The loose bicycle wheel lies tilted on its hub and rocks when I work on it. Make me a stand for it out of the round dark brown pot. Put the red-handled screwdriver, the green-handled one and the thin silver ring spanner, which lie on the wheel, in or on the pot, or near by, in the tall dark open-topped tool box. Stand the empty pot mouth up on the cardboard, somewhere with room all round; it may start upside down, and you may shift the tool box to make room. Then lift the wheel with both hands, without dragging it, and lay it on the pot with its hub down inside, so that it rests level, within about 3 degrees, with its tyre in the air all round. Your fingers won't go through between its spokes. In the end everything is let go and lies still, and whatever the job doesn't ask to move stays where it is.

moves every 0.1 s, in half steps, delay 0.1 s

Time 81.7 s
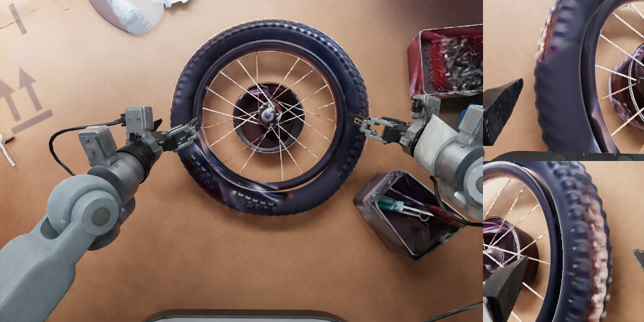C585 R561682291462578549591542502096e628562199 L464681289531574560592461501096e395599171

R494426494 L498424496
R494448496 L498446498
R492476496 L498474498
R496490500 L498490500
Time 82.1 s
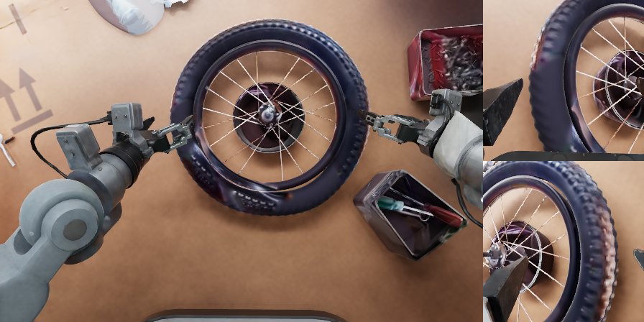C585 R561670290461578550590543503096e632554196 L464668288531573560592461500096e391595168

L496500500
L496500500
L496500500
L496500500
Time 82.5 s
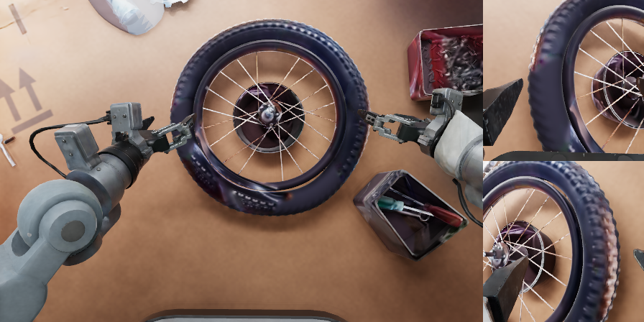C585 R560669290461578549590543503096e633553195 L464667288531573560592461500096e391595168

hold
hold
hold
hold
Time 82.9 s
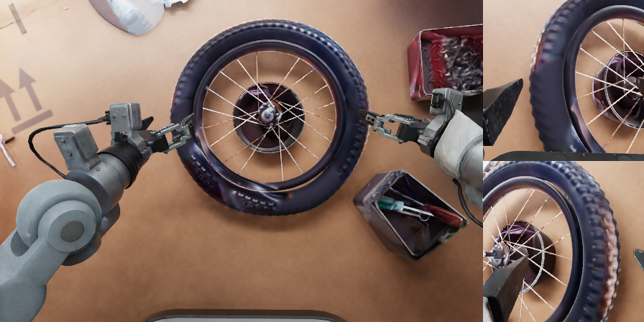C585 R560669290461578549590543503096e633553195 L463667288531573560592461500096e391595168

hold
hold
hold
hold
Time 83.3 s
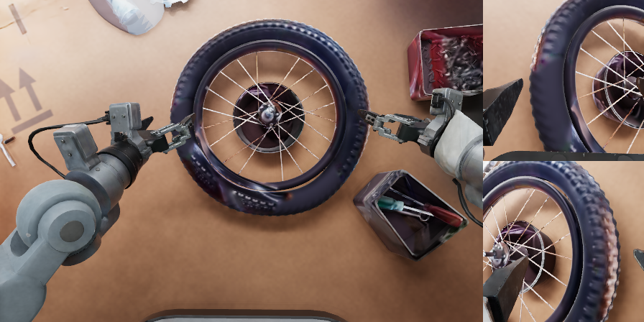C585 R560669290461578549590543503096e633553195 L463667288531573560592461500096e391595168

hold
hold
hold
hold
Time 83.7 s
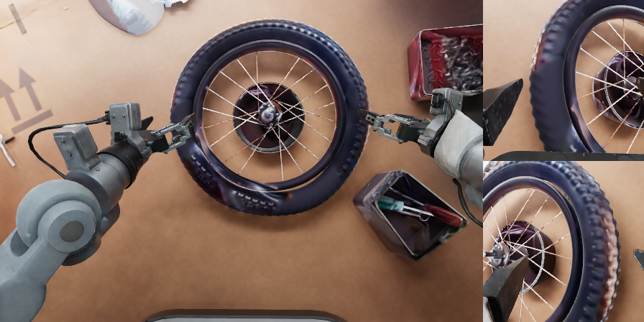C585 R560669290461578549590543503096e633553195 L463667288531573560592461500096e391595168

done
